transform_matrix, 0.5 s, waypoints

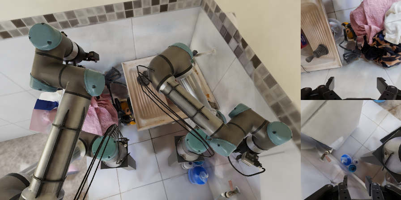R -74 -415 160, -10 8 -99, 64 76 0, 40. L 377 287 423, 49 0 -87, 1 100 0, 87. Camera -153 11 991, 46 -2 -89, -7 -100 -1
right matrix: -0.758 0.645 -0.102 -0.074 0.639 0.765 0.081 -0.415 0.130 -0.004 -0.991 0.160; gripper: 0.040
left matrix: -0.873 0.006 0.487 0.377 0.005 1.000 -0.003 0.287 -0.487 0.000 -0.873 0.423; gripper: 0.087

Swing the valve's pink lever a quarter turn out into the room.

right matrix: -0.086 0.973 0.215 -0.150 0.996 0.090 -0.008 -0.439 -0.027 0.214 -0.977 0.043
left gripper: 0.088
